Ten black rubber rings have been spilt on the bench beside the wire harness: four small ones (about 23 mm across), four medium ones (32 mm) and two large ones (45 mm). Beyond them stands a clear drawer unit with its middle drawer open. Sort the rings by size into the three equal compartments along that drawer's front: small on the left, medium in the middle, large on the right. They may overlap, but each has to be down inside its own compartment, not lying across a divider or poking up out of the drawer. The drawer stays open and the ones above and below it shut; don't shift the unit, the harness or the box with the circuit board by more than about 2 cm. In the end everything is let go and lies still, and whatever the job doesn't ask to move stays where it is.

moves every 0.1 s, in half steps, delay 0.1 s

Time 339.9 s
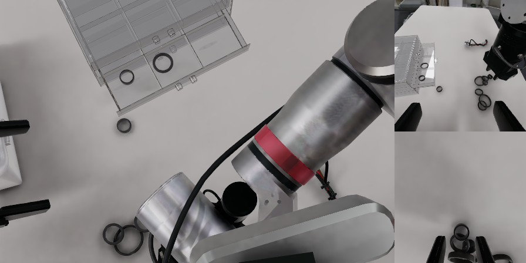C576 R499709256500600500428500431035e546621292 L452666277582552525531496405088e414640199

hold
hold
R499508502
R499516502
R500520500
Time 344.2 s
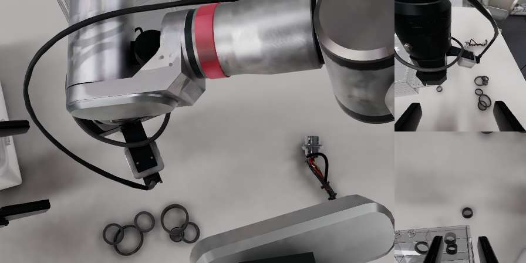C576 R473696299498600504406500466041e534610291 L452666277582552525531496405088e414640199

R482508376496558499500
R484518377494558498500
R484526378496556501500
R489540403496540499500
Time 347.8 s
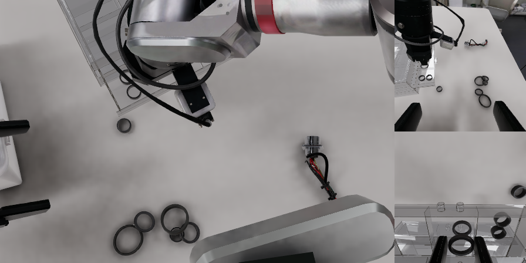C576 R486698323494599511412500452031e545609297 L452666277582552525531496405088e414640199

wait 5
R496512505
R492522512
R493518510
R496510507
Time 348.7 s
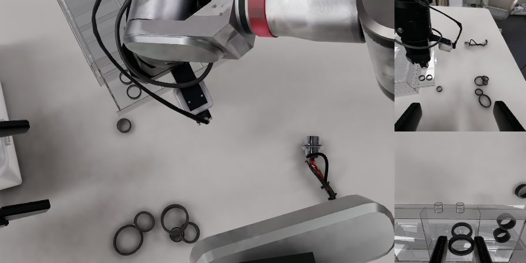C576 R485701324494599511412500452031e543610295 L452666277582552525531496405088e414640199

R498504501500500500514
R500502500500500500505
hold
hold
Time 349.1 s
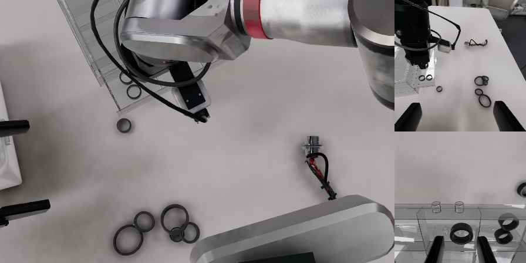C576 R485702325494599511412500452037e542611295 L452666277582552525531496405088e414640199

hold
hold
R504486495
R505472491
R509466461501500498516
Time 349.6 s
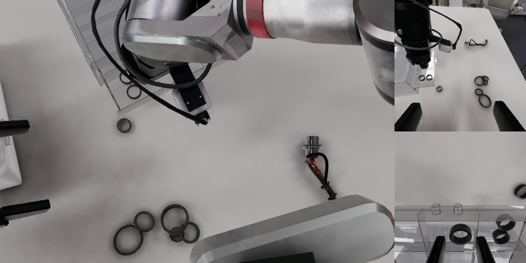C576 R485700324494599510412499452036e544610296 L452666277582552525531496405088e414640199

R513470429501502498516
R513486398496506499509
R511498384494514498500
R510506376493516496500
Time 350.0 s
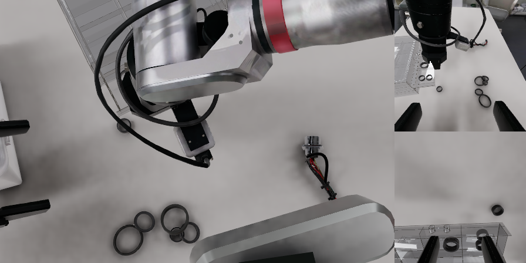C576 R487696307495600508409499458051e549607298 L452666277582552525531496405088e414640199

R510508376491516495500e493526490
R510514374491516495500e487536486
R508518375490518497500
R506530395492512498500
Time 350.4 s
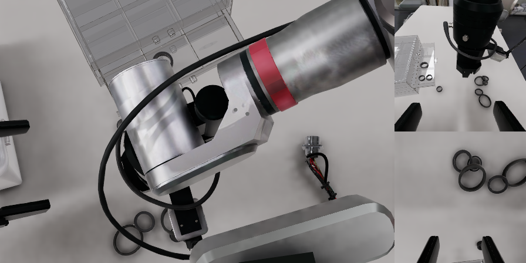C576 R489698280499600502404499472051e547611296 L452666277582552525531496405088e414640199

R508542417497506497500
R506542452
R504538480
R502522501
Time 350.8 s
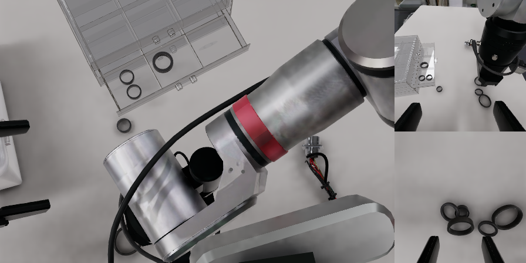C576 R490706266500600500403500476051e543618292 L452666277582552525531496405088e414640199

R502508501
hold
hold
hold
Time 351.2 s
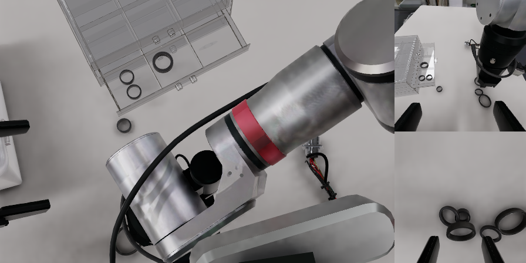C576 R490708266500600500403500476051e543620291 L452666277582552525531496405088e414640199

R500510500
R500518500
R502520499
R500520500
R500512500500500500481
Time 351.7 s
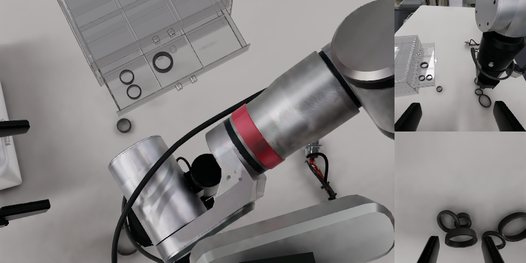C576 R490711266500600500403500476051e543621291 L452666277582552525531496405088e414640199

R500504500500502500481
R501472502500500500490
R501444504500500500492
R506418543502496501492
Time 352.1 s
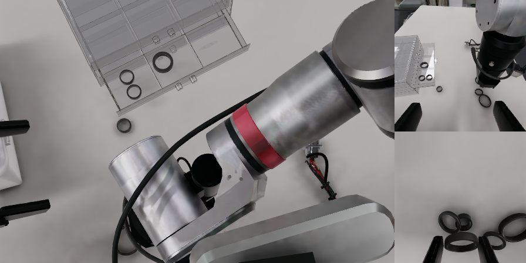C576 R490711265500600500403500476041e543621291 L452666277582552525531496405088e414640199

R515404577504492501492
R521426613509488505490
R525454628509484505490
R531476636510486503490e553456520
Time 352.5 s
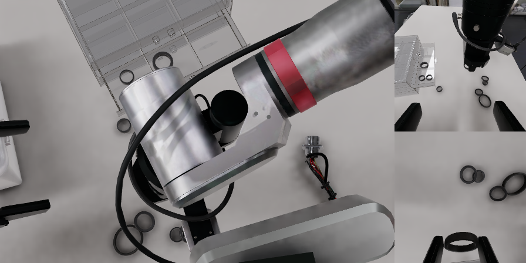C576 R494693283499600503406500467041e552608299 L452666277582552525531496405088e414640199

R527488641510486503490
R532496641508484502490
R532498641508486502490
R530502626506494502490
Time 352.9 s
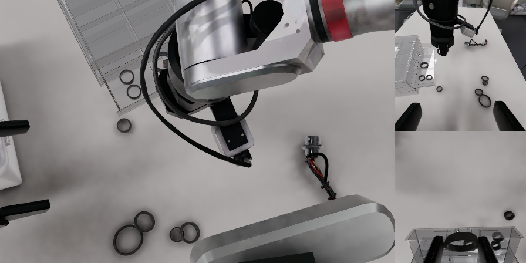C576 R500691312496600508411500454041e561602301 L452666277582552525531496405088e414640199

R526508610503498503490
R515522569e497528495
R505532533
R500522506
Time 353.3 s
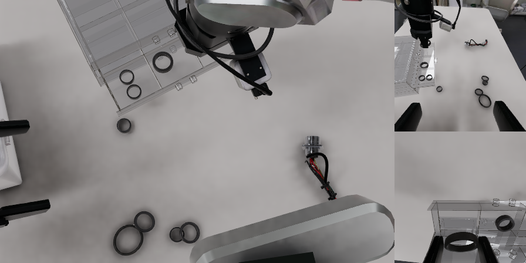C576 R504695332494599511412500452041e562604301 L452666277582552525531496405088e414640199

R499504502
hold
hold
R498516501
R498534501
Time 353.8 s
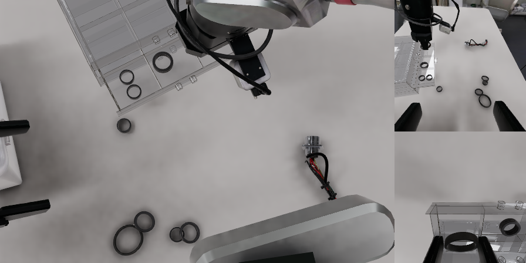C576 R504697332494599511412500452041e561607300 L452666277582552525531496405088e414640199

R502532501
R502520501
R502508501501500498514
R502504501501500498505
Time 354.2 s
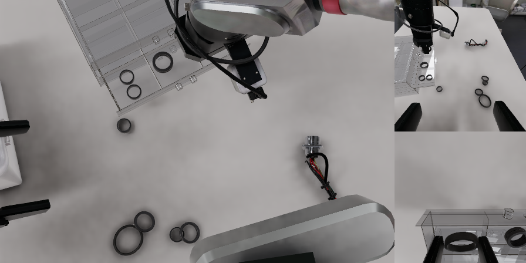C576 R504702333494599510412499452043e559610299 L452666277582552525531496405088e414640199

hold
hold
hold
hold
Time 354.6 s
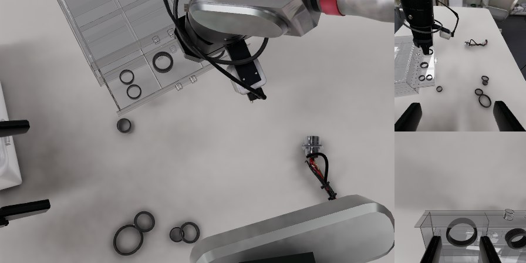C576 R504702333494599510412500452046e559610299 L452666277582552525531496405088e414640199

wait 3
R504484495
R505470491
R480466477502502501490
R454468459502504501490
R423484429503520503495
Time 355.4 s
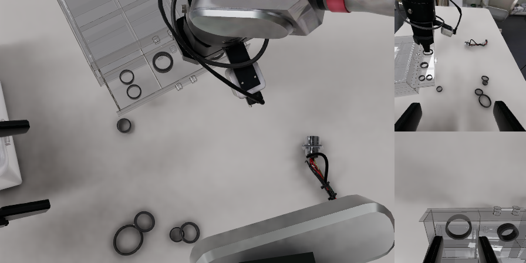C576 R502697329495599511411501454039e559607300 L452666277582552525531496405088e414640199

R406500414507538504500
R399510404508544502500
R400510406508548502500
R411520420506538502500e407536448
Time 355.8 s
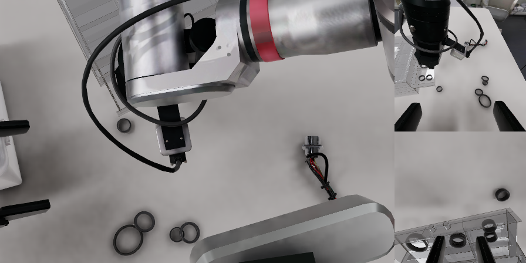C576 R483698311498598517401501484036e544610296 L452666277582552525531496405088e414640199

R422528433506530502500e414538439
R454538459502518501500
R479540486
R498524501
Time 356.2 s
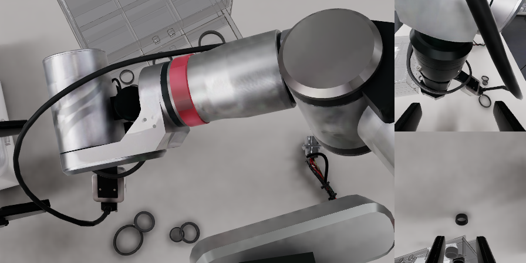C576 R470704300500598521400500502036e529616286 L452666277582552525531496405088e414640199

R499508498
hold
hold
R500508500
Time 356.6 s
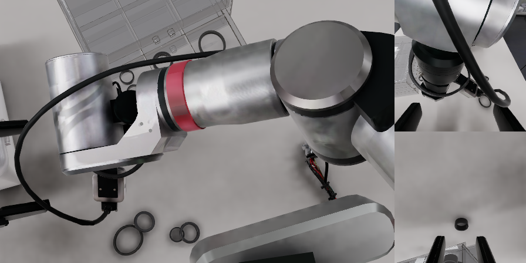C576 R470706300501598521400500503036e528618284 L452666277582552525531496405088e414640199

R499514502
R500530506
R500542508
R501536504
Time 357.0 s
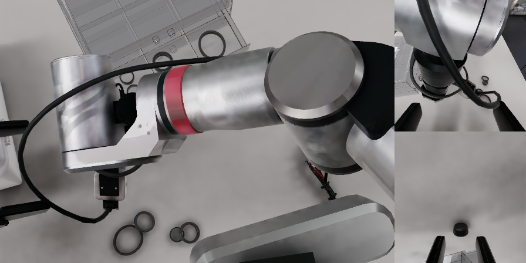C576 R470710301501598521400500502036e527620282 L452666277582552525531496405088e414640199

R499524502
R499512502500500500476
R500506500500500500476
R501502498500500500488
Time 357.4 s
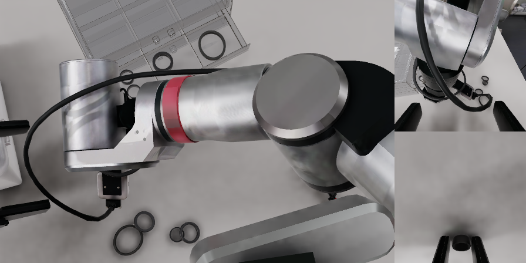C576 R470714302501598521400500503023e525622279 L452666277582552525531496405088e414640199

R501500498500500500492
R501500498500500500492
R501500498500500500492
R501476498500498500490
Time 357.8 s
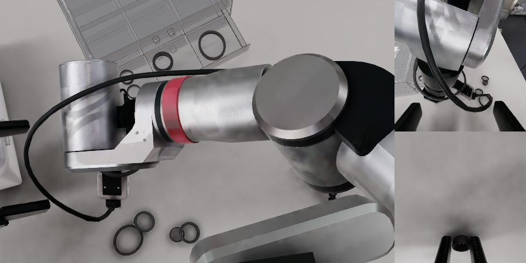C576 R470714302501598521400500502021e526622279 L452666277582552525531496405088e414640199

R500450500498496499490
R498414508496474501490
R501394511492452500490
R511416526494454500490
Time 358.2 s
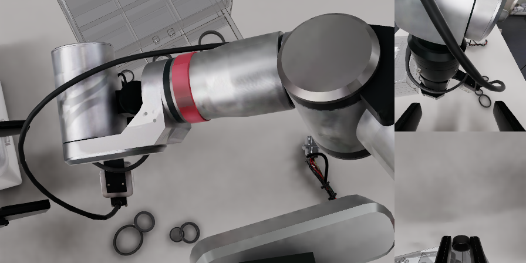C576 R470702302499598517401501487021e530616286 L452666277582552525531496405088e414640199

R518446537496462501490
R535480552494462498490
R544500569494462500490
R535522550496482501490
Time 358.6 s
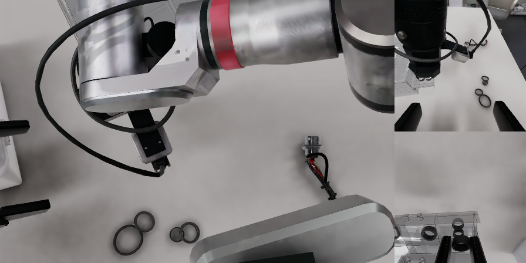C576 R476693310495599512410501456021e538609294 L452666277582552525531496405088e414640199

R519534522
R505522504
R501506502
hold
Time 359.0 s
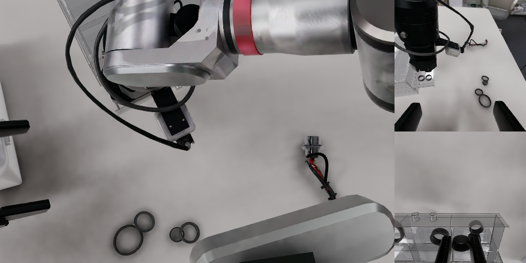C576 R480698315494599510412500452021e542611295 L452666277582552525531496405088e414640199

hold
R498512501
R497524503
R499522502
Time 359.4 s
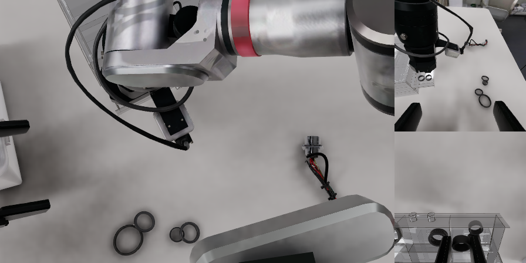C576 R479700315494599510412499452021e541612294 L452666277582552525531496405088e414640199

R499514502
R499508502502500501514
R500504500501500498506
hold
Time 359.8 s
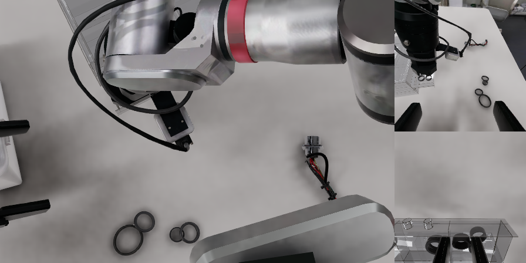C576 R479702316494599511412500452027e540614293 L452666277582552525531496405088e414640199

hold
hold
hold
R499484504
R496470505
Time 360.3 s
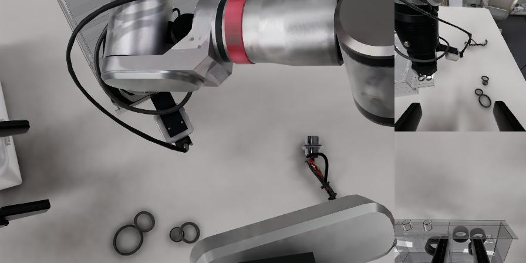C576 R479702316495599510412500452027e540613293 L452666277582552525531496405088e414640199

R507464471501496502515
R519466435500490500515
R533486403497460495508
R534500383498436493500
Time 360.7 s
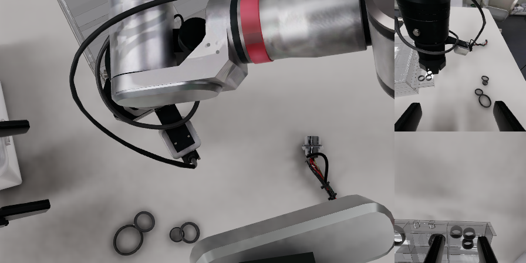C576 R481696309494599510414500449040e544610296 L452666277582552525531496405088e414640199

R537508380496428493500
R535508387494426492500
R535514389496426493500
R534520385496424493500e486520490
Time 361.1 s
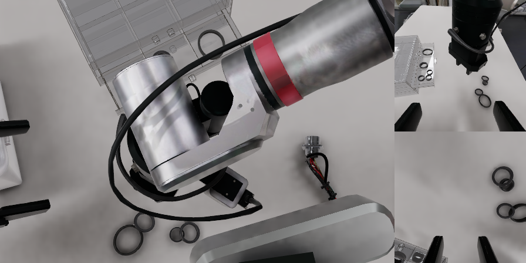C576 R488697284496600504450501413041e548608298 L452666277582552525531496405088e414640199

R530538398496438493500e482534482
R528554412495454494500
R517552449499476498500
R506546479500494500500
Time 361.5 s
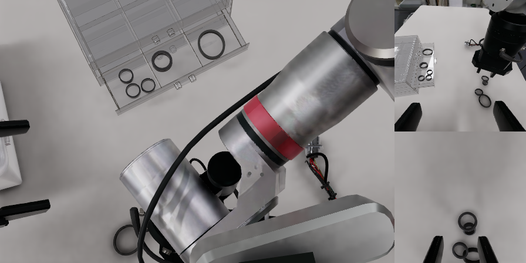C576 R495706262500600500496500400041e544615294 L452666277582552525531496405088e414640199

R501526496
R501508496e506514495
Re507510498
hold
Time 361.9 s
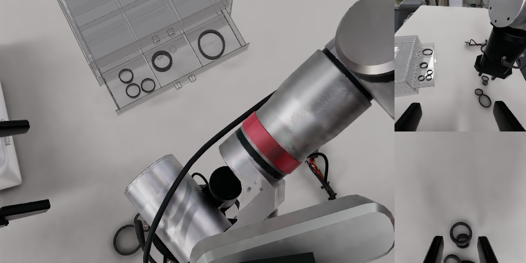C576 R495710260500600500498500400041e544618292 L452666277582552525531496405088e414640199

hold
hold
R501512502
R503520503
R502522499
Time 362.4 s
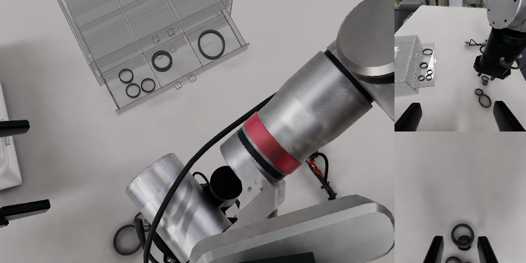C576 R495711261500600501497501400041e544620292 L452666277582552525531496405088e414640199

R499520496
R499512496498500499481e511522491
R501504496498500499481e512520493
R500474500500500500490
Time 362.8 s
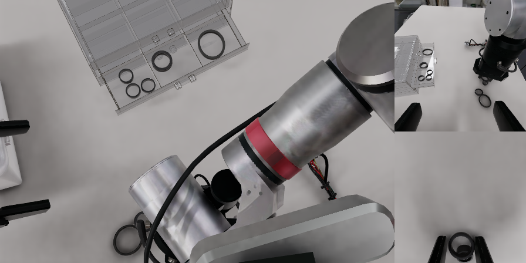C576 R495714261500600500498500400032e545622291 L452666277582552525531496405088e414640199

R499448502500500500491
R496418534499518502491
R496400563501534502490
R493422600503554503490
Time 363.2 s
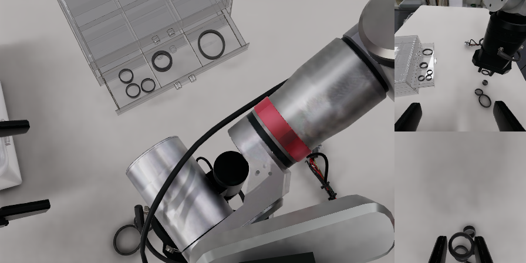C576 R496702266500600500488500401032e549617295 L452666277582552525531496405088e414640199

R492450621503568505490
R496474634503574503490e530464517
R495488632503576503490e516474511
R495496636503572503490
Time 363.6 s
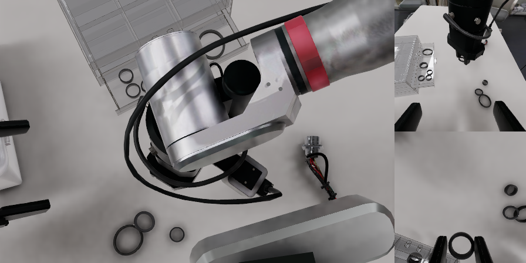C576 R495693291498600502441501419032e555609299 L452666277582552525531496405088e414640199

R494498634501568504490
R497506618501548502490
R495510601499526502490
R495522561499512502490
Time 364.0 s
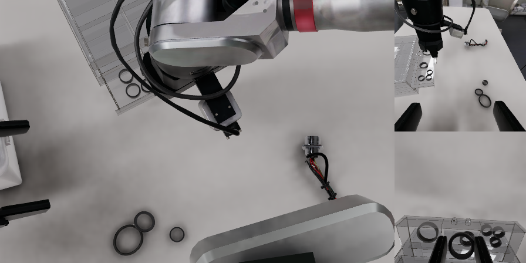C576 R494693318498600505414501449032e554608299 L452666277582552525531496405088e414640199

R496532528
R497524503
R501508498
hold
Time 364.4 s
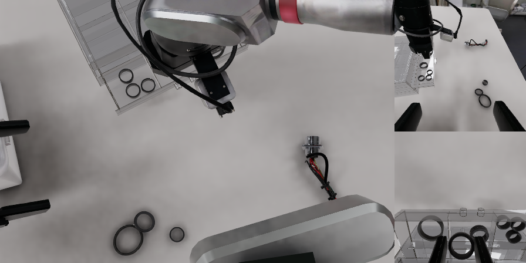C576 R494697325498600505412500452032e550611297 L452666277582552525531496405088e414640199

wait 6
R498514501
R498528501
R499524502
R499514502
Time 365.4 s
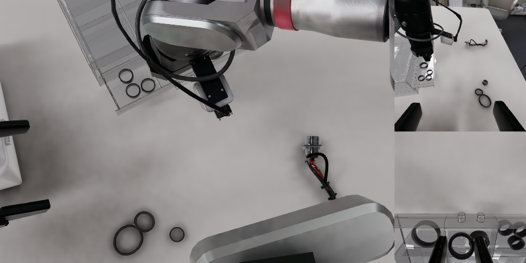C576 R493701324497600505412500452032e549613296 L452666277582552525531496405088e414640199

R499506502500500500514
R502504501500500500506
hold
hold
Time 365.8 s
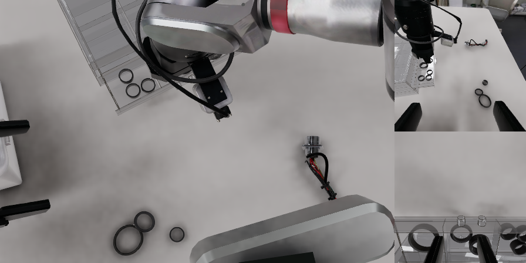C576 R493702324497600505412500452040e548614296 L452666277582552525531496405088e414640199

hold
hold
R499486504
R498472506
R496462465
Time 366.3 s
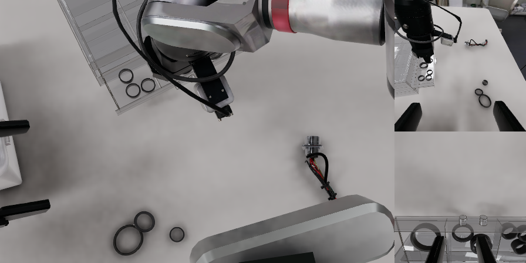C576 R493701325498600505412500452037e549613296 L452666277582552525531496405088e414640199

R497464426
R497484391498496499500
R497498370497498497500
R496506357495498496500
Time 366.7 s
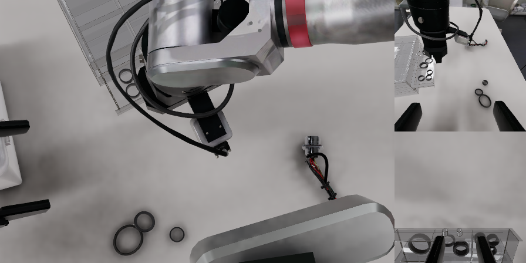C576 R492696307498600504412500453037e554610298 L452666277582552525531496405088e414640199

R496508357
R496518357496496499500
R496526357494496498500
R496542378
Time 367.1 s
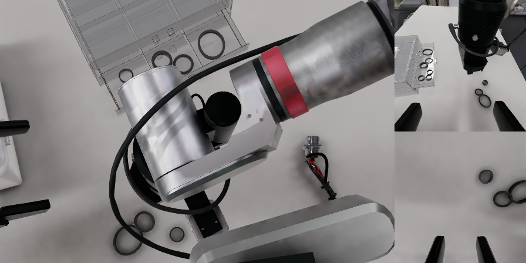C576 R491699277499600501412500453037e550615296 L452666277582552525531496405088e414640199

R498556401e453534467
R502556444e466522475
R501550484
R501528498
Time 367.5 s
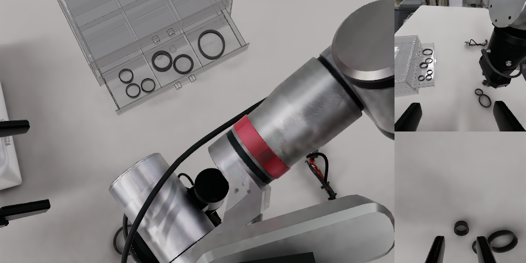C576 R491710261499600500412499452037e543621290 L452666277582552525531496405088e414640199

R501508496
hold
hold
R498512499
R498524499
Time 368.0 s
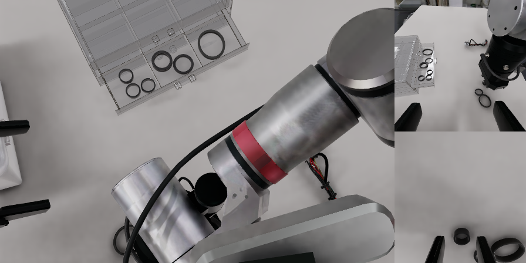C576 R491712260499600500412500452037e543623289 L452666277582552525531496405088e414640199

R501516498499500498475
R501504498499500498475
R500476500500500500487
R501452502500500500492
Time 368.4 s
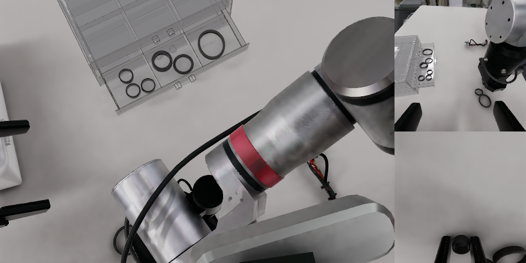C576 R491714260500600500412500452022e542623289 L452666277582552525531496405088e414640199

R493424531502500501492
R488406555504502501492
R480424590507502504490
R475450612509500505490
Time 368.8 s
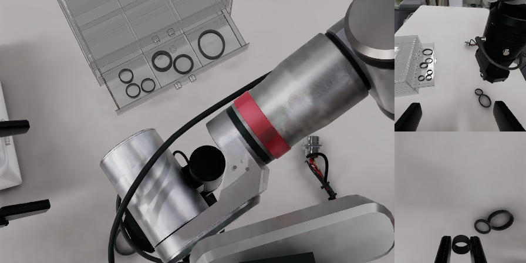C576 R489699268500600501412500452021e544615294 L452666277582552525531496405088e414640199

R475474626509502505490e509454517
R473486626508502507490e503468511
R477494629509502505490
R473498626507502504490
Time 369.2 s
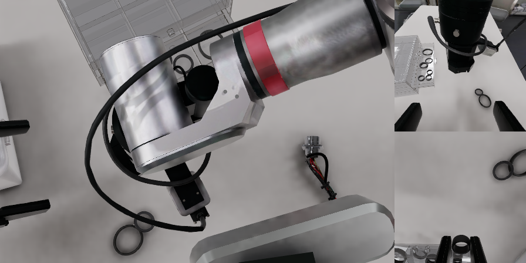C576 R484694294496600507413500451021e546608297 L452666277582552525531496405088e414640199

R476502610
R477506591
R480514561
R484522533
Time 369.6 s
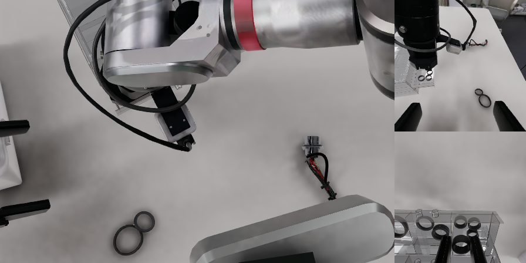C576 R480696316494599510413500451021e542608295 L452666277582552525531496405088e414640199

R491516510
R498504501
hold
hold
